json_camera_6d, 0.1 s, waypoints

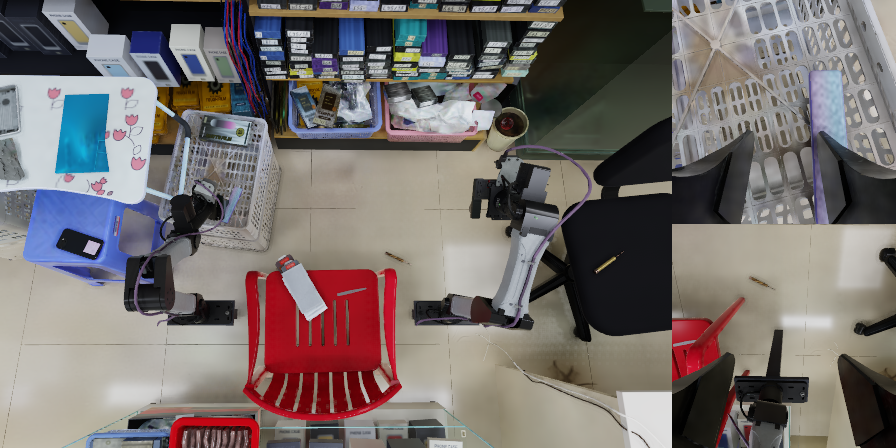R 410 -45 1047, -3 -26 97, 100 0 3, 87. L -396 -86 1318, 32 -66 68, 93 37 -7, 52. Camera 1738, 2 -23 -97
{"right": {"position": [0.410, -0.045, 1.047], "rotation": [0.005, -0.966, -0.260, 0.999, -0.004, 0.033], "gripper": 0.087}, "left": {"position": [-0.396, -0.086, 1.318], "rotation": [0.206, -0.650, -0.731, 0.925, 0.373, -0.071], "gripper": 0.052}}

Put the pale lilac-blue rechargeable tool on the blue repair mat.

{"right": {"position": [0.410, -0.045, 1.047], "rotation": [0.005, -0.966, -0.260, 0.999, -0.004, 0.033], "gripper": 0.087}, "left": {"position": [-0.372, -0.069, 1.303], "rotation": [0.188, -0.629, -0.754, 0.936, 0.347, -0.056], "gripper": 0.052}}
